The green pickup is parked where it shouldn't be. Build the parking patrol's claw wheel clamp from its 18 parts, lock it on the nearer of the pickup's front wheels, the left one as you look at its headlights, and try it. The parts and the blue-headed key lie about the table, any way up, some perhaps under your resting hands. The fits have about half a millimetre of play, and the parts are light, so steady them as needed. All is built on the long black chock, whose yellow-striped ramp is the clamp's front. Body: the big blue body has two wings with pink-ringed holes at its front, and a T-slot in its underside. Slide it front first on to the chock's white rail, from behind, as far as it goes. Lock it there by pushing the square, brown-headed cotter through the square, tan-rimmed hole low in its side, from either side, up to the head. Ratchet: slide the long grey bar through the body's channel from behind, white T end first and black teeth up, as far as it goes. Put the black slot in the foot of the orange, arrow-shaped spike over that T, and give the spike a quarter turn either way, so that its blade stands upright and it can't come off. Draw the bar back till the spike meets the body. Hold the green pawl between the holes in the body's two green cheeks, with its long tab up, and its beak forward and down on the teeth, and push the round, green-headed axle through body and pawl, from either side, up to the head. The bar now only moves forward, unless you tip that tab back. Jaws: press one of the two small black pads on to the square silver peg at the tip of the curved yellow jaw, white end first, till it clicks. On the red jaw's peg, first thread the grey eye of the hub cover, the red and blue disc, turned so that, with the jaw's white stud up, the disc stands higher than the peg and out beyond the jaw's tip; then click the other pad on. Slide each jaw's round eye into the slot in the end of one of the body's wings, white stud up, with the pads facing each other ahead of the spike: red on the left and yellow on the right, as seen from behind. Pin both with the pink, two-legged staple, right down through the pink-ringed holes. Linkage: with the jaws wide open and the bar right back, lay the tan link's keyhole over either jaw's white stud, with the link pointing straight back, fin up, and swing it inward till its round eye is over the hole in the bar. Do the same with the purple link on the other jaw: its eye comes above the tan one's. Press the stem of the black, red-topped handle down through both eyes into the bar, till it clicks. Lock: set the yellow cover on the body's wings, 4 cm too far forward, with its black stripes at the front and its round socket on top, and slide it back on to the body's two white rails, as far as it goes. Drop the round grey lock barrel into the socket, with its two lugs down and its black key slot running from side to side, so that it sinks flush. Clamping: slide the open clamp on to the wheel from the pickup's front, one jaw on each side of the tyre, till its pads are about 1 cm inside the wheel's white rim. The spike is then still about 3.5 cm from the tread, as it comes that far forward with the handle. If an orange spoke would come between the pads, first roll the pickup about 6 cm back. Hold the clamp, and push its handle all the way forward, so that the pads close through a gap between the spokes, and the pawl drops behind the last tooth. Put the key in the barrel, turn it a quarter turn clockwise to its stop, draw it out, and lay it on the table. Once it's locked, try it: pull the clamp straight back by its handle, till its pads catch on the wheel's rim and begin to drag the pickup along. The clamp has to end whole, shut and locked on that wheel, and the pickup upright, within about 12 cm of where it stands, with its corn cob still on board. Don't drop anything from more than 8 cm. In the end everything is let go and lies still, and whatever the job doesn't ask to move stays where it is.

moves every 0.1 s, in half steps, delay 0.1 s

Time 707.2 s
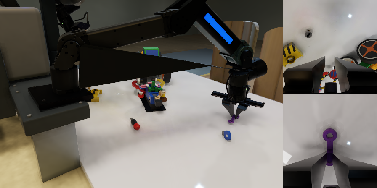C522 R588596429517596522422499563009 L424544517533591526532463587018

R497504500
R497504500
R497504500
R496504499
R496504499
R497504500
R497504500
R497504500
R497504500
R497504500
R497478500
R500452500
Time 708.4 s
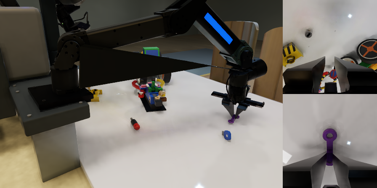C522 R587596428517596522422499563009 L424544517533591526532463587018

R500410500
R504380501
R474386507501494496491
R442408512500490500491
R428450519500486500491
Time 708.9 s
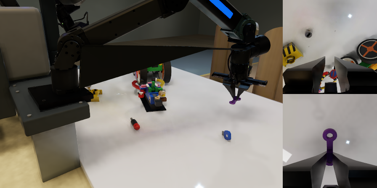C522 R584575429516596522421499562009 L424544517533591526532463587018

R431476522500484497491
R432492520500484497491
R462490513501490496491
R465488515502490494491
R451490517502488494491
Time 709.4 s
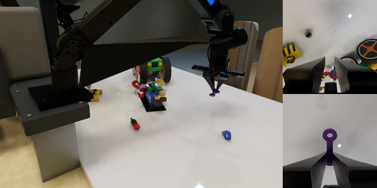C522 R567571433512597523415498553009 L424544517533591526532463587018

R435494520501484496491
R459492519501488496491
R462492515501490496491
R449492513501488496491
R435494517501486496491
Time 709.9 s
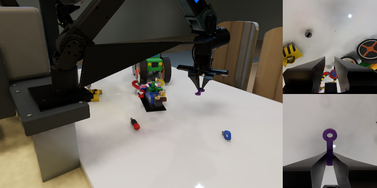C522 R553572436510597523410499544009 L424544517533591526532463587018

R459492516501490496491
R460492514501490496491
R449494513501488496491
R434496518500484497491
R459494516501490496491
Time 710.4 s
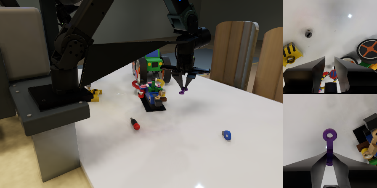C522 R538572439507597524406498534009 L424544517533591526532463587018

R460492514501490496491
R449494513501490496491
R432494517501486496491
R457494514501490496491
R462494515501492496491
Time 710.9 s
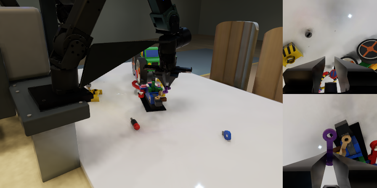C522 R523572443505597524403499523009 L424544517533591526532463587018

R449494515501490496491
R431496519501488498491
R459494513501492498491
R464496512501494496491
R460496511501494496491
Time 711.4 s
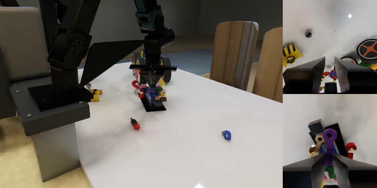C522 R511572446503597524401499514009 L424544517533591526532463587018

R453496514501492498491
R466494511503494497491
R475494508503496497491
R488494506
R496502505
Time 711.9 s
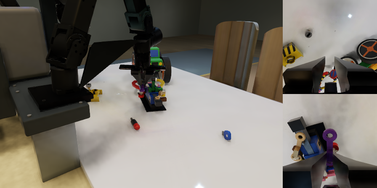C522 R501572448501597524400499508009 L424544517533591526532463587018

R499508504
R497512503500500497491
R497512500
R497510500
R499510502503500497491
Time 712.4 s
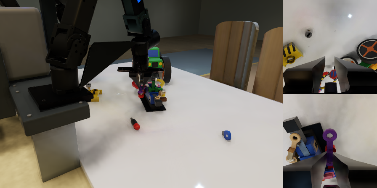C522 R500575448501597524400500507009 L424544517533591526532463587018

R499510502
R502504501
hold
R504498501
R503498500
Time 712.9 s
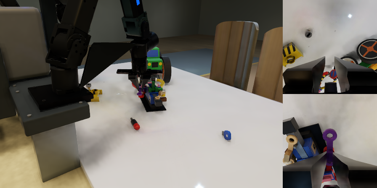C522 R499577448502597525400500507009 L424544517533591526532463587018

hold
hold
R503496500
R503496500
R504496501
R504496501
R503496503
R504496501
R504496501
R504496501
R503498500
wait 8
R501502498498500499491
R501504498495500496491
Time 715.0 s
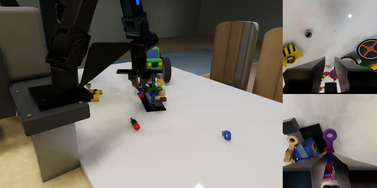C522 R499577448503597525400501507009 L424544517533591526532463587018

hold
hold
hold
hold
hold
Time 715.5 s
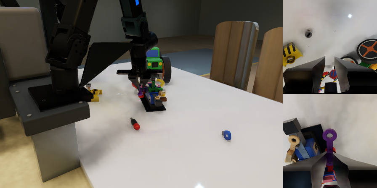C522 R499577448504597524400503507009 L424544517533591526532463587018

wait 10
R500502500
R500506500
R502504501
hold
hold
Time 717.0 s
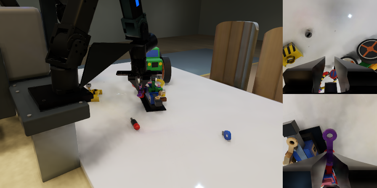C522 R499578448504597522400502507009 L424544517533591526532463587018

hold
hold
hold
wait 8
R500504500
R500508500
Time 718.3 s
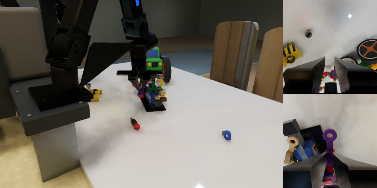C522 R499578448504597523400503507009 L424544517533591526532463587018

R498506499
hold
hold
hold
hold
hold
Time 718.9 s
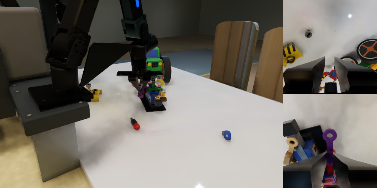C522 R499579448504597523400503507009 L424544517533591526532463587018

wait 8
R500502500
R499506502
R499506502
R500504500
hold
hold
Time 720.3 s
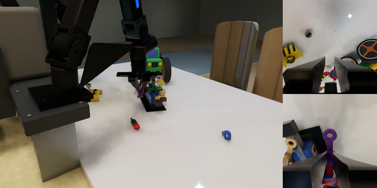C522 R499579448504597523400503507009 L424544517533591526532463587018

R500504500
R500508500
R501506498
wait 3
R500504500
R500508500
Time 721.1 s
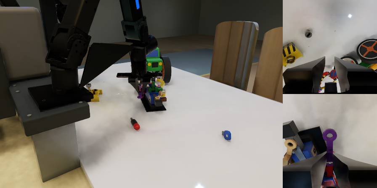C522 R499580448504597523400503507009 L424544517533591526532463587018

R500510500
R500510500
R500508500
R500504500
hold
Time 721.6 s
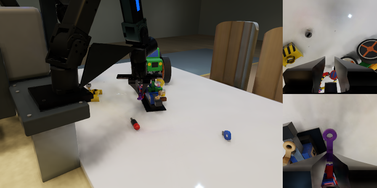C522 R499581448504597523400502507009 L424544517533591526532463587018

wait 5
R500498500499500502491
R500492500495498503491
R504494498496488502491
R508496496497476500491
R510498498499470502491
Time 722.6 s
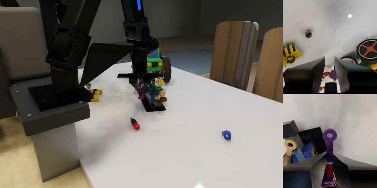C522 R500581448503598522400502503009 L424544517533591526532463587018

R508498499499468502491
R507498498499466502491
R504498498499466502491
R506498499499466502491
R506498499499466502491
